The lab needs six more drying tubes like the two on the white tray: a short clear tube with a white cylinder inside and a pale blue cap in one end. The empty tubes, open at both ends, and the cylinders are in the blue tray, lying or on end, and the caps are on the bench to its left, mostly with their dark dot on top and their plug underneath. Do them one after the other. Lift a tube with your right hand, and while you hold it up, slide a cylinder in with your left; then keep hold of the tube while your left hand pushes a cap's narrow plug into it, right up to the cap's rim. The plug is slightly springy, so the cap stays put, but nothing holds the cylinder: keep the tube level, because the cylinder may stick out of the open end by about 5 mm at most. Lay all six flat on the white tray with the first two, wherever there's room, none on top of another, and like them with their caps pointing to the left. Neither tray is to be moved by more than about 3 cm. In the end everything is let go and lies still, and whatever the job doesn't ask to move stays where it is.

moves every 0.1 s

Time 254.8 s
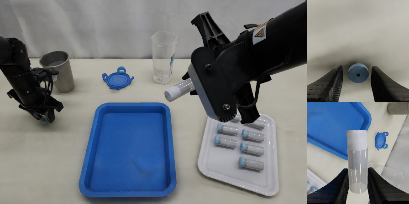C547 R518559314456578545455437564022 L422621345500600499595500468035

L501504497
L501503498
L501502499
hold
hold
hold
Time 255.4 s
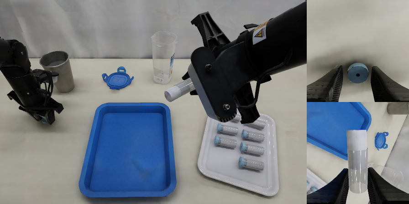C547 R518559314456578545455437564022 L422622344500600499595500468035

L500500500500501500464
L500500500500500500464
L500500500500500500476
L500500500500500500477
L500500500500500500477
L500493500
L501485501
L509474503504500501490
L517463506509501501490
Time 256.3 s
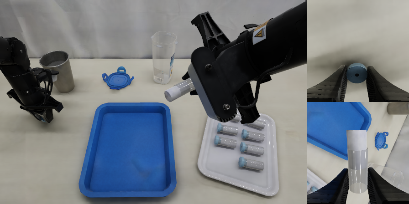C547 R518559314456578545455437564022 L423619345500600500594500467024

L528461508514501501490
L535466507516501501490
L533474507516501501490
L533474507517501499490
L534473506518501498490
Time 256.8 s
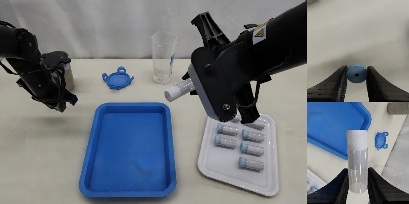C547 R518559314456578545455437564022 L436609346500598519594507465024

L534472505517501498490
L541468502519502495490
L547464499521503493490
L552460494523504490490
L554458491523505488490
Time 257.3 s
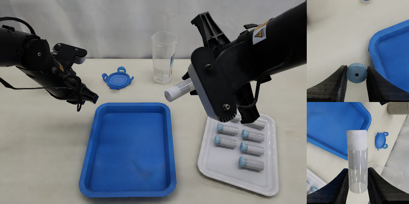C547 R518559314456578545455437564022 L454598344508590543592509463024

L553458486521505486490
L551458482520506484490
L545461481517506484490
L539464481515506485490
L534468482512505486490
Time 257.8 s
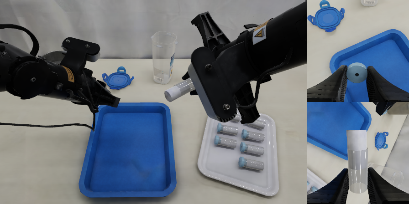C547 R518559314456578545455437564022 L473586335528575560590501455024

L532469479511505485490
L531469477510505485490
L529470477509505485490
L527469475508506484490
L527469473508506483490
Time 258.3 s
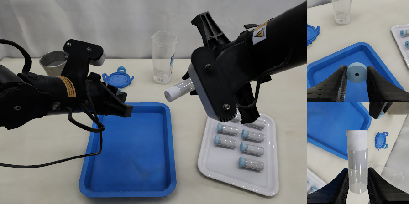C547 R518559314456578545455437564022 L484577325546562564585492447024

L524470474507506483490
L522469472506507483490
L521469469506508483490
L520471470506508484490
L519471468506509484490
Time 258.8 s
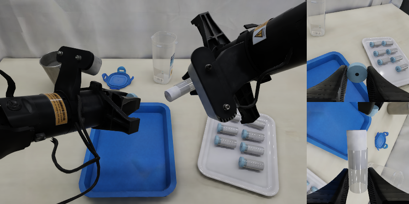C547 R518559314456578545455437564022 L492569313563547562576480439024

L517470466505509483490
L514472469504508484490
L517473473503508485490
L519475478503507486490
L516479484503505489490
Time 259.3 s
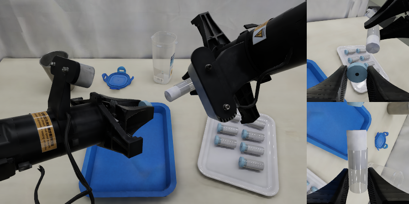C547 R518559314456578545455437564022 L498562302575534557566470431024

L515484495502503492490
L514488504502501495490
L515490507501501497490
L515491507501501497490
L511491506501500497490
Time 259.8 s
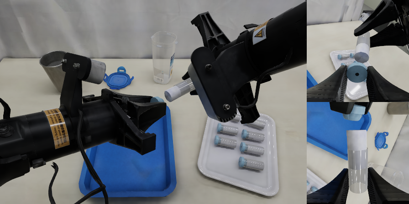C547 R518559314456578545455437564022 L503560302578530555563467429024

L510492505
L510492505
L511492506
L511492506
L510491505
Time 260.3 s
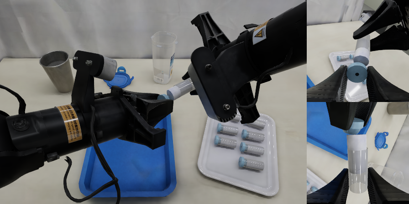C547 R518559314456578545455437564022 L506560304578530555563467429024

L508491503
L505491502
L504492501
L504492501
L504492501
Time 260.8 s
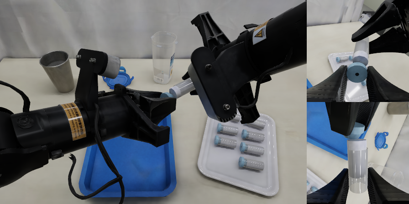C547 R518559314456578545455437564022 L507559305578529555562467429024

L503493501
L502496501
L501498501
hold
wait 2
L500500502499501501490
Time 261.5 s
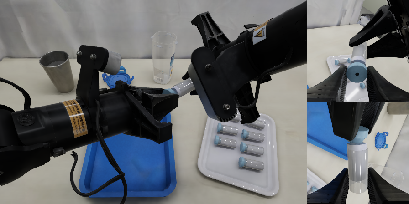C547 R518559314456578545455437564022 L508558305579527555562467429024

L501500504498501503490
L501501504498501503490
L501504504498500503490
L500505504499500503490
L500504504500500503490
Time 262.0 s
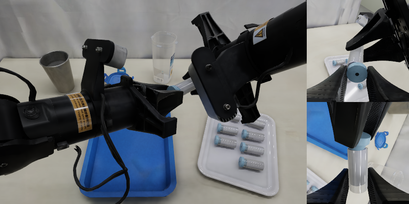C547 R518559314456578545455438564022 L510557306580528554560466428024

L499502503503501505490
L499500503505501506490
L499499503507502505490
L499497503509502504490
L500497503513502499490
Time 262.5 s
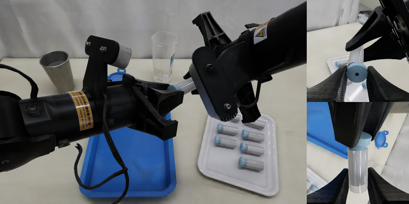C547 R519559315457578546455437564022 L510557306580528554560475424024

L501497503517502494490
L502499504519501489490
L502500504518500487490
L501499503514499490490
L501499502509499493490
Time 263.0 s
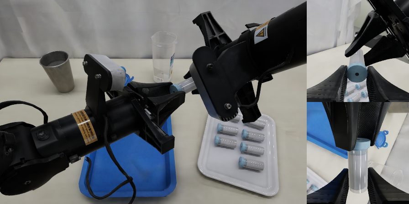C547 R519559315457578546455437564022 L511557308583506556556485419024

L502501502504500496490
L501501501502500498490
hold
hold
hold
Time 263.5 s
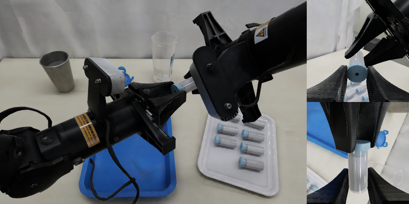C547 R519559315457578546455437564022 L512557308583502556556485419024

hold
L500501500500500500517
L500501500500500500517
L500501501500500500513
R504501503
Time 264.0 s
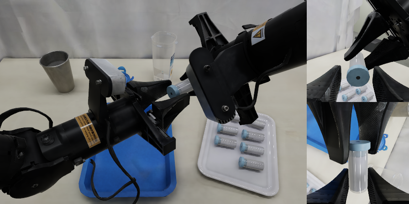C547 R517559313455577545455437564022 L512558308583502556556485418040

R505501504
R504501503
R504501503
R503501502 L497499498
R503501502 L494499496
R506507501497503499490 L486499490
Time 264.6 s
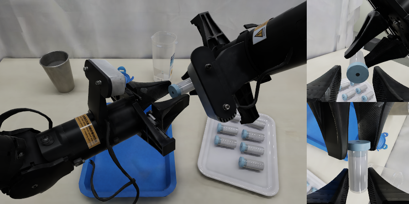C547 R518559314456577545456437564022 L511558307583503556556485418040

R510515501495505498490 L479498485
R516527500490510498490 L475497482499500501500
R521537498486514497490 L474496482498501501500
R517532498488512497490 L481497486
R518533498487512497490 L480501487495500505500
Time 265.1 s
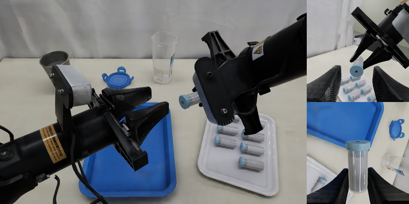C547 R524568315464583541465447577022 L503556302583503556556485418040

R520536498486513498490 L476502486493500508500
R517531497488511498490 L478503488493499508500
R518533496487512498490 L475506489492498509500
R519536496486514498490 L470507489492496510500
R517531496488512498490 L473508492493496509500
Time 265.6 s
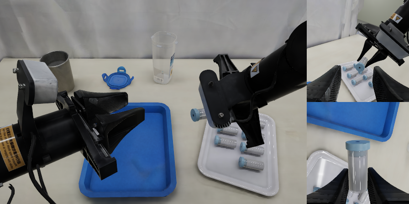C547 R532580314472590533478461589022 L493555298580516557559484421040

R518533496487513498490 L471509493494494509500
R520535497487514497490 L467509494494492509500
R517530497489512498490 L471508495495493507500
R518532496488512498490 L482508497496495505500
R520534497487513498490 L491507498498498503500
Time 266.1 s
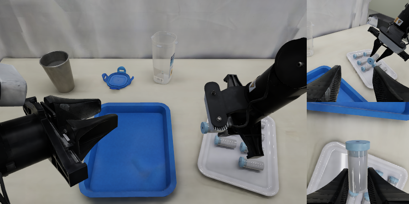C547 R539592313480596522494476597022 L484557296574526562566485426040

R517529498489511498490 L495504499
R517531497488513498490 L496503499
R519534497487514498490 L496503498
R516529497489512499490 L496503498
R515531497489511499490 L497503499
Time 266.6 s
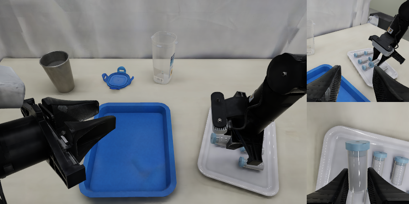C547 R547605313486599509511492599022 L483557296574526562567486427040

R514531497490511499490 L498502500
R512529498491510499490
R507526498494507500490
R503522497497504500490
R501520497498503500490
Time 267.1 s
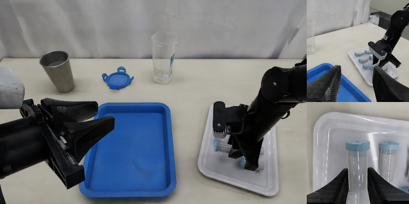C547 R551615313488599502520501598022 L483558296574527562567486427040

R500517497
R500515498
R500510498
R500509497
R499510497
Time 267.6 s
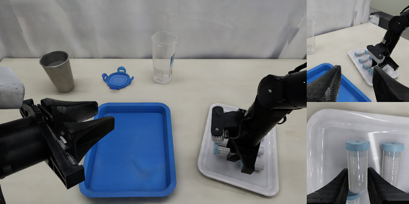C547 R551619313489599502522501598022 L483558296574527562567486427040

R499512496
R499512496
R499509496
R499506497
R500504497
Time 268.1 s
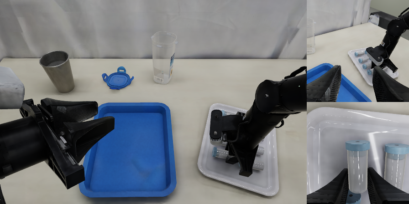C547 R551621313489599502522501597022 L483558296574527562567486427040

R500503496
R499503496
R499503496
R499502497
R499502498
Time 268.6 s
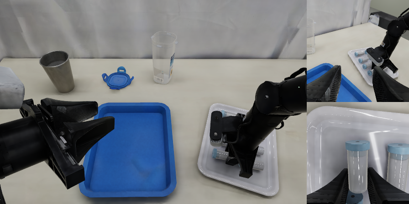C547 R551622312488599501522502597022 L483558296574527562567486427040

hold
hold
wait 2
R500500500500500500514
R500500500500500500514
R500500500500500500511
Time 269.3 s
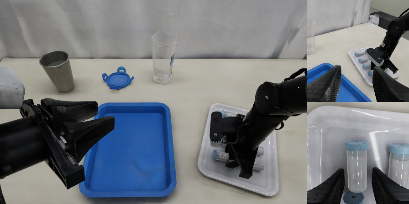C547 R551622312488599501522502597034 L483558296574527562567486427040

hold
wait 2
R500494501
R500489501
R501477501
R502466502
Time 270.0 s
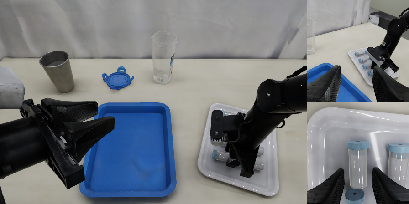C547 R551619312488599501522502597034 L483558296574527562567486427040

R503460502
R504459500
R504471499
R504483500
R504492501
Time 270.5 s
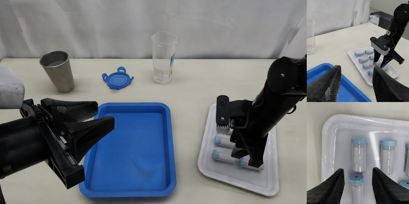C547 R551609312487599500522502598034 L483558296574527562567486427040

R503494502
R503494502
R503494502
R502495502
R501497501
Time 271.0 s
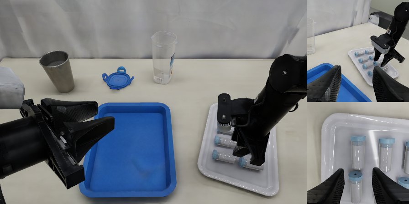C547 R551608312488599501522502597034 L483558296574527562567486427040

hold
hold
hold
hold
hold
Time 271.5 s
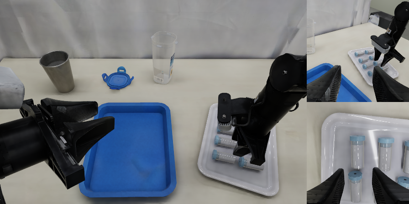C547 R552607312488599501522502597034 L483558296574527562567486427040

hold
hold
hold
hold
hold
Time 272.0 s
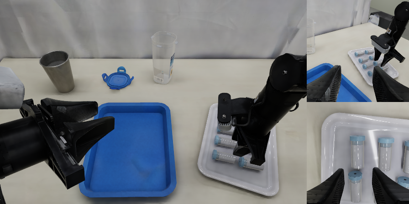C547 R552607312488599501522502597034 L483558296574527562567486427040

hold
hold
hold
hold
hold
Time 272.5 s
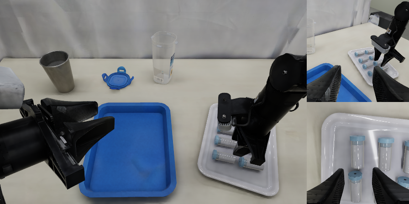C547 R552607312488599501522502597034 L483558296574527562567486427040

done
